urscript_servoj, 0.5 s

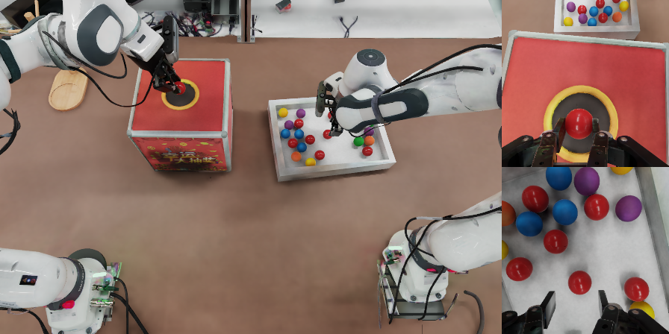R joints 17 7 6 -141 -1 149 -51, 442 -336 98, 0 0 -100, 97 -25 0, 51. L joints -11 0 -20 -115 -20 125 69, 486 178 328, 1 -34 -94, -100 -2 0, 32. Camera -73 23 1027, 38 -5 -92, -9 -100 2
servoj([0.2893, 0.1208, 0.1038, -2.4675, -0.0238, 2.6011, -0.8916]) # right
rq_move(102) # right
servoj([-0.1949, 0.0015, -0.3447, -2.0149, -0.3473, 2.1787, 1.2060]) # left
rq_move(158) # left

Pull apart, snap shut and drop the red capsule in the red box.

servoj([0.2932, 0.1900, 0.0969, -2.4634, -0.0414, 2.6643, -0.8815]) # right
rq_move(103) # right
rq_move(98) # left
